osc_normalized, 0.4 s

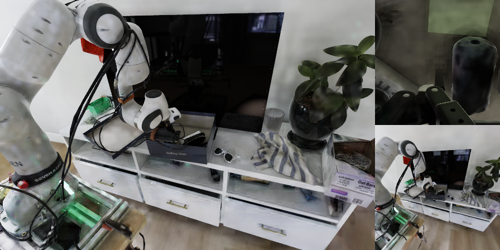R 509 -120 31, 23 5 -97, -23 97 0, 52. Camera -148 -642 714, 70 43 -57, 49 -87 -6

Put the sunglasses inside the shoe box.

[0.000, 0.002, -0.003, 0.003, 0.002, 0.003, -0.21]
